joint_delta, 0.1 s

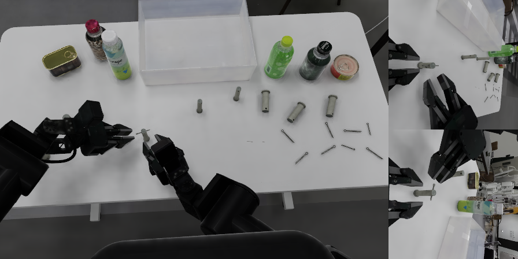R joints -11 -11 55 -87 -21 17 -20, 423 120 53, 74 51 -43, 57 -82 1, 30. L joints -14 45 -33 -88 15 13 -48, 442 192 61, 27 -72 -64, -94 -34 -1, 16. Camera 143 11 846, 38 0 -93, 1 -100 0

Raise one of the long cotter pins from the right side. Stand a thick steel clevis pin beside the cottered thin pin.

R526438486363471581475501 L514530517459521514497502
